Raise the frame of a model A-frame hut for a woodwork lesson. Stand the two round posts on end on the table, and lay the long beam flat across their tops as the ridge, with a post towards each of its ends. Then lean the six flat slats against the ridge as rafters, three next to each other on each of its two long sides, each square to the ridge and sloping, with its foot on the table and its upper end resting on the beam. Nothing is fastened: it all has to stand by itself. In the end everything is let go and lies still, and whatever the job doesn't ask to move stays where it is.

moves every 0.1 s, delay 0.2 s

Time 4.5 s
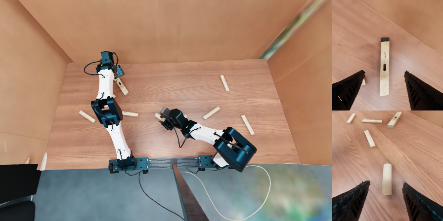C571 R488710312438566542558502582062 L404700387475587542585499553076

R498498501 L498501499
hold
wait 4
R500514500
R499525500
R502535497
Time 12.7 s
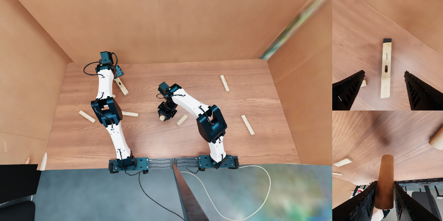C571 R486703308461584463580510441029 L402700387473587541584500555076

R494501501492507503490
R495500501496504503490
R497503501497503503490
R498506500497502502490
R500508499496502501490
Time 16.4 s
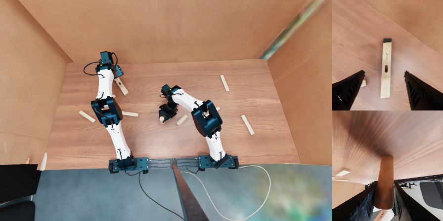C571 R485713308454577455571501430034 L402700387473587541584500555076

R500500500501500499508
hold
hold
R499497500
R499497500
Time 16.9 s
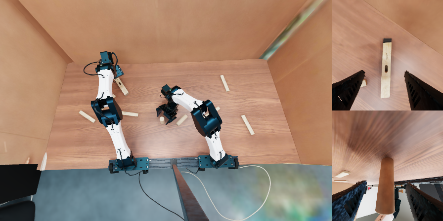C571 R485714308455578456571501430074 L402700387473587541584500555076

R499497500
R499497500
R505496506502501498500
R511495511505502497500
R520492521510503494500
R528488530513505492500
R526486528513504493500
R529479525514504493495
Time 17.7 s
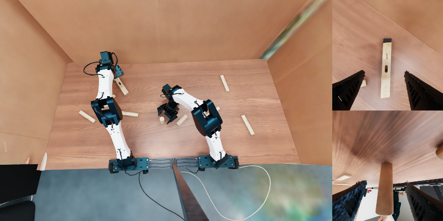C571 R487715310458580458571500430074 L402700387473587541584500555076

R533476522514503492495
R530477517512502493500
R534478508508501495500
R537479497504499496500
R540477492503498497500
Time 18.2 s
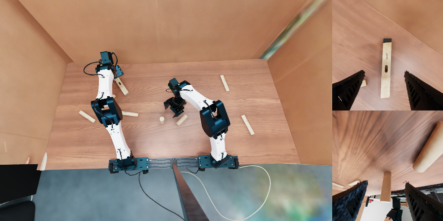C571 R499711320464589473567504425070 L402700387473587541584500555076

R527480496505498499500
R524486496505497500500
R523492493503497499500
R525495492
R523494494
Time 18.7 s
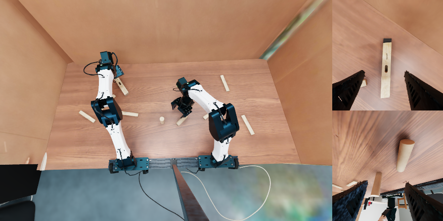C571 R511707317468591473567502425070 L402700387473587541584500555076

R519492495502498500500
R514492497503498500500
R510495498503498500500
R508497498503498500500
R507499500503499501500
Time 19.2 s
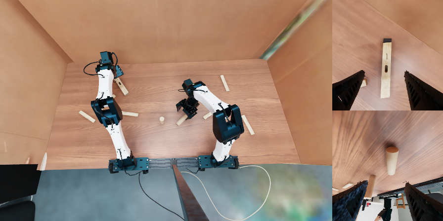C571 R518708314470591472567500426070 L402700387473587541584500555076

R507499500503499501500
R507500502503499501500
R505497502504499501500
R504496503504499501500
R503494503504499501500
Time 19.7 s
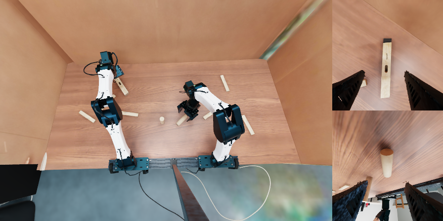C571 R520710313470591471568498427070 L402700387473587541584500555076

R503493503504500501500
R503493503504500501500
R503493503504500501500
R502493504503500501500
R501496502
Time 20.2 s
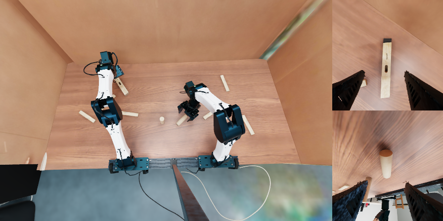C571 R521710313470591472568499427070 L402700387473587541584500555076

hold
hold
hold
R500510501
R500520501
R501528499499499499500
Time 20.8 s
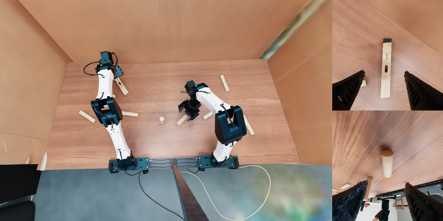C571 R521709314469591474568502427070 L402700387473587541584500555076

R502531496497499498500
R502529495496499498500
R503529493495500498500
R502527494495500498500
R502526494495500498500
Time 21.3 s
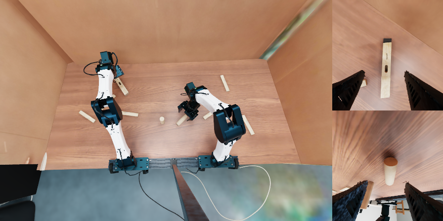C571 R521715315468592478568506427070 L402700387473587541584500555076

R502525494495500498500
R502520493495500498500
R502519494495500498500
R502520494495500498500
R502522494495500498500
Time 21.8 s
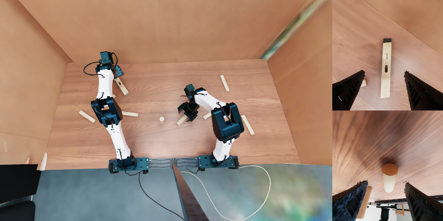C571 R521720315469592478569506427070 L402700387473587541584500555076

R502523493495500498500
R502519493495500498500
R502516493495500498500
R502514493495500499500
R502514493495500499500
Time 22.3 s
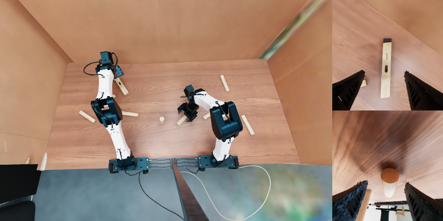C571 R521723315469592477569505427070 L402700387473587541584500555076

R502514493495500499500
R501513494495500499500
R501510495496500499500
R500505497
R499502499
hold
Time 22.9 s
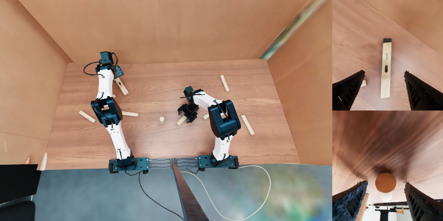C571 R521726314470592474569502427070 L402700387473587541584500555076

hold
hold
hold
hold
R500500500500500500460
R500500500500500500460
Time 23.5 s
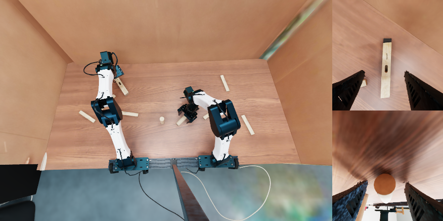C571 R522726314470592473569501427070 L402700387473587541584500555076

R500500500500500500460
R500500500500500500470
R500500500500500500472
R500500500500500500472
R500500500500500500472
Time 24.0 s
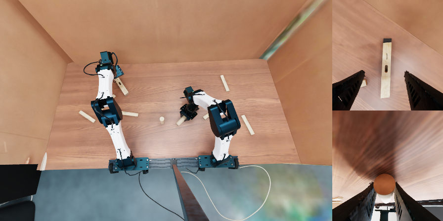C571 R522726314470592473569501427029 L402700387473587541584500555076

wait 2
R499492502502500501490
R498485505504500501490
R496469507507500501490
R493452511511499500490
R487447517517497497490
R479450526523495494490
R476460526525495490490
R477467526525496488490
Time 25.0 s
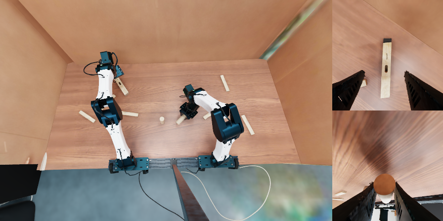C571 R521719314471593477570504428029 L402700387473587541584500555076

R479469528526497487490
R478467532528497487490
R478467533529497487490
R477467533530496487490
R478469532530497487490
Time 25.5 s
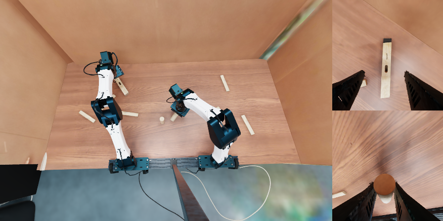C571 R510712321489599503579511440029 L402700387473587541584500555076

R478472532529497487490
R478475532528497486490
R479479532528497485490
R478480531528497485490
R478478531528497485490
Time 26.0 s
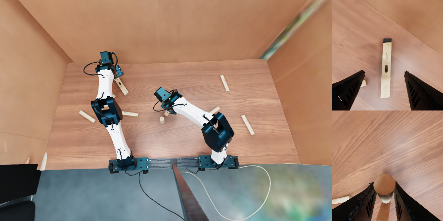C571 R499706330501594534587516453029 L402700387473587541584500555076

R477477531528496485490
R477477531529496485490
R477477530528495484490
R478478528528495483490
R477478527528495483490
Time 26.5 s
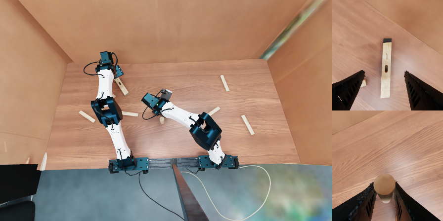C571 R488705339512578561592514465029 L402700387473587541584500555076

R478479525527496483490
R487480518520498486490
R491485514517499488490
R491488514516499490490
R491493511514499490490
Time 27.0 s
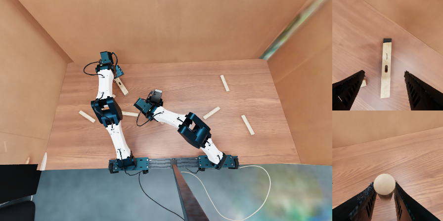C571 R479704347516556582597508476029 L402700387473587541584500555076

R495498505509500490490
R498500502506500492490
R499498501505501495490
R500498500505501496490
R500502499504501497490
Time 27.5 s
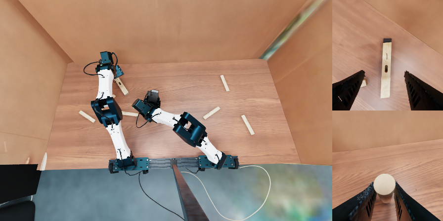C571 R475706351517545588598504479029 L402700387473587541584500555076

R501505498503501497490
R501506498502501496490
R501503497502501497490
R501499498503501498490
R501496498503501498490
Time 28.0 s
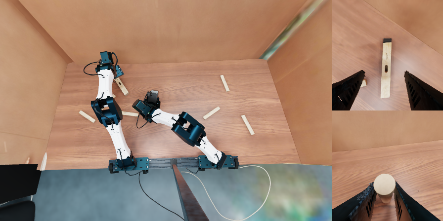C571 R475708352517543589598503479029 L402700387473587541584500555076

R501496497502502498490
R501496498502502498490
R500495498503502498490
R500495499503501499490
R500496500
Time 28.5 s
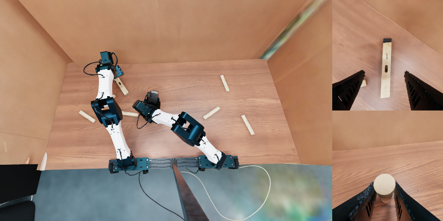C571 R475709352518542589598502479029 L402700387473587541584500555076

R500497500
hold
hold
hold
hold
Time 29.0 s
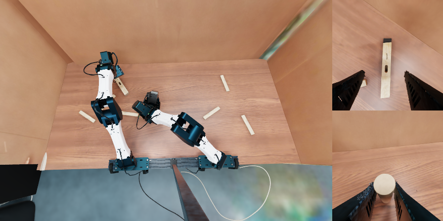C571 R475708351519540590598502478029 L402700387473587541584500555076

hold
hold
R500505500 L500515501
R501511500 L499530501
R501513499 L500537498
R502517498498500498490 L501542494497500499500
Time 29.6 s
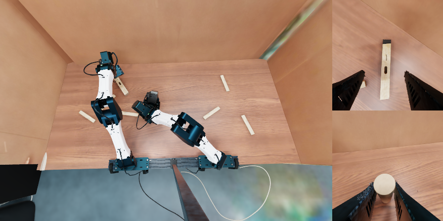C571 R475707352519539590598503478029 L402701388473586543584499555076

R502517499498500498490 L500541496
R502516499 L500542494496500499500
R502513499 L500537494496500499500
R502510499 L500533495496500499500
R502508499 L500530495497500499500
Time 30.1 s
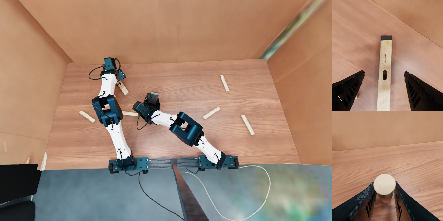C571 R475711352519539590598503478029 L402713388472585544584499555076

R501507499 L500527495
R501507499 L500526493497499499500
R501507499 L500523493497499499500
R501506499 L500522494497500499500
R501503500 L500522494497500499500
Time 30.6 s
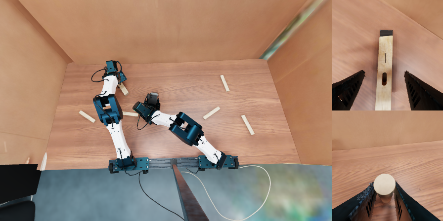C571 R475712352519540590598502478029 L402719389472585544584499555076

L500524494497500499500
L500525494496500499500
L500522493496500499500
L500518494497500499500
L500514495
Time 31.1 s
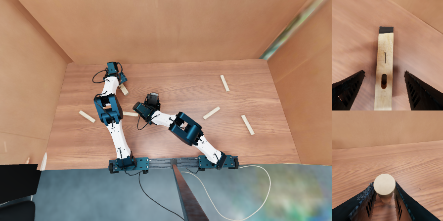C571 R475713351519540590598502478029 L402722389473586544584499555076

L500513495
L500513494
L500513494
L499511495
L499508497
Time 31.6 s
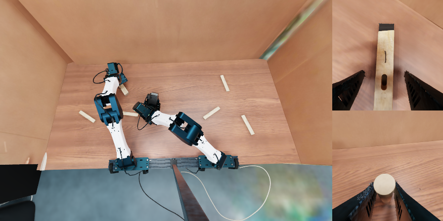C571 R475713351519540590598502478029 L402724388473586543584499555076

L498504498
L499502499
hold
hold
hold
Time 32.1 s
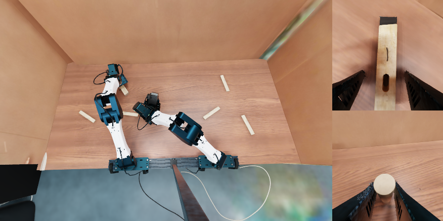C571 R475713351519540590598502478029 L402726387473587542583499555076

R500501499499500500540 L500500500500500501460
R500501499499500500540 L500500500500500501460
R500501500500500500536 L500500500500500500460
R499499501501500501508 L500499500500500500463
L500500500500500500466
R499498501 L500499500500500500466
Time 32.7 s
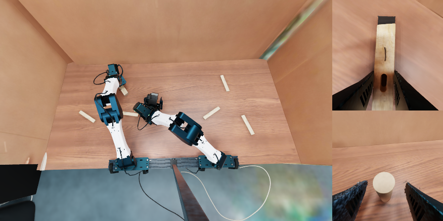C571 R475713351519541589598501479073 L402726387474587542584499555035

R499498501 L500499500500500500466
R499498501
hold
hold
R501491501502501500500 L500493502501500501490
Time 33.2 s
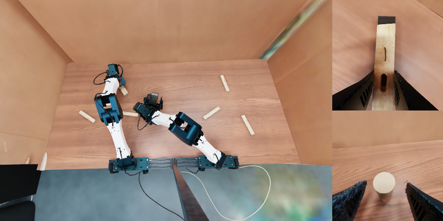C571 R475713351519540590598502479074 L402726387474587542584499555035

R502483501503502501500 L500487503502500501490
R504466502506504503500 L502471503504500501490
R507449502510505505500 L504455502505500501490
R508432503513507507483 L517444492505502501490
R509417504515508509483 L530434485506504502490
R512422502513508509492 L536435483507504502490
R517433500510508508500 L542442485507505502490
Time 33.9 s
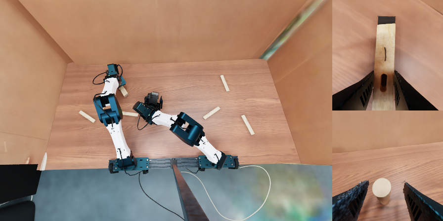C571 R477707352521536591597504476062 L403723383474588540584500555035

R520444498508508508500 L540453483506504502490
R515456498507506507500 L525465489505501501490
R525465495503507507500 L523466488506501501490
R537473491499509507500 L527464485506501501490
R546475490498510509500 L533460481506502502490
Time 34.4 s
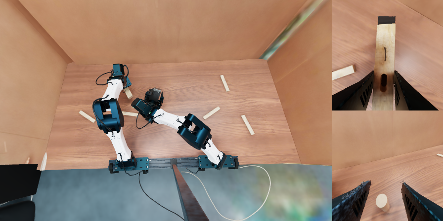C571 R480691351525531592595511471058 L417712375478588542588500548035

R533473495501508512500 L527460491507501502490
R531476494500508512500 L526463490507501501490
R535483490497508511500 L526467484505500501490
R542487488496509511500 L530469477504500501490
R533485493498507511500 L526468485506500501490
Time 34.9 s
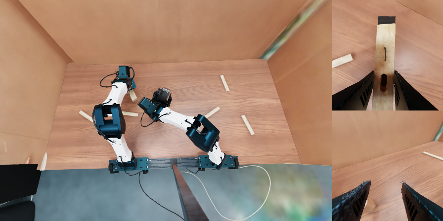C571 R495689347533538586591510460058 L428707368480588543590499544035

R532485492498507512500 L527468485506501501490
R535489489496507510500 L527470482505500501490
R542491487495509510500 L532471477504501501490
R532489491497507509500 L526472484505500501490
R531491491497507510500 L525472484506500501490
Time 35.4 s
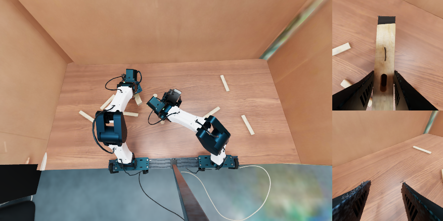C571 R510691342539548579586511451058 L440703359481588543592500540035

R535493489496507509500 L526474481506500501490
R542495486494508509500 L531474476505501500490
R532493490496507508500 L525474483505500500490
R531494489496506508500 L524475483505499500490
R534498488495507507500 L525477480505499500490
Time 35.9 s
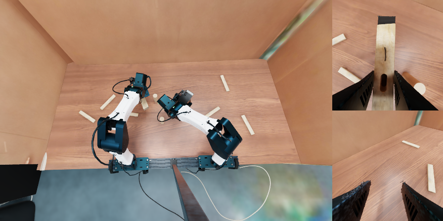C571 R523692339543556571581511442058 L451700352483589543594501535035

R541500485493508507500 L531477475505501500490
R531496489496506507500 L524477482506500500490
R530497488496506507500 L523478483506499500490
R533500487495506507500 L525481480505499500490
R539502486493507507500 L531482475504500500490
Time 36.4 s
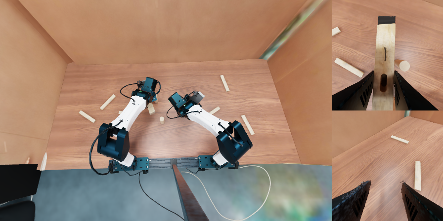C571 R537695335546565561574510433058 L463696344485589544595501531035

R530500488495505506500 L524481482505499499490
R528501488494504505500 L519486486506498499490
R531504487493504505500 L516492486506498499490
R538506486492506506500 L519496483505499499490
R528502488495504505500 L516493489506499499490
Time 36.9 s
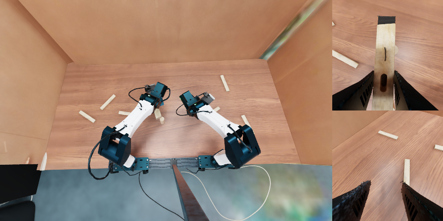C571 R552699330548573549565508425058 L474696335486589543596502527035

R523503490496503505500 L510492496507498499490
R520505491496502505500 L504492500507497499490
R521506492497502505500 L502494500506498499490
R517504494498501504500 L502494500505498499490
R513501495499501503500 L502494500505499499490
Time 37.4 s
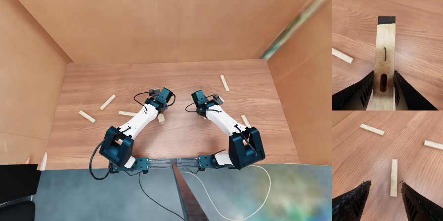C571 R565704326548579537558503419058 L479700331487589543596502526035

R509498497500500503500 L503493500505499499490
R506498498500500503500 L503492500505499500490
R505499499 L503489500505499500490
R504500499 L503489501505499499490
R504501499 L502489501505498499490
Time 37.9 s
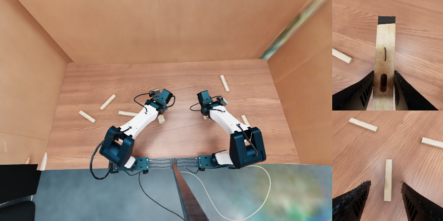C571 R569708324547582533556501417058 L479702331487589544596501526035

R504502498501501501500 L502489501505498499490
R504501499 L501488502504499499490
R504500499 L500490502504499499490
R503499499 L500493502
R502499499 L500497501
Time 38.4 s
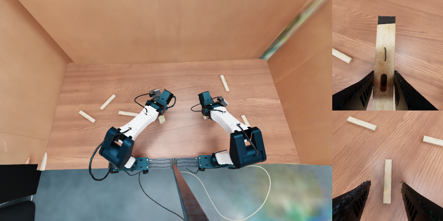C571 R570710324546582533556502417058 L479700331487588546596500527035

R501499499
R501499499
R501498499
R501498500
R500497500
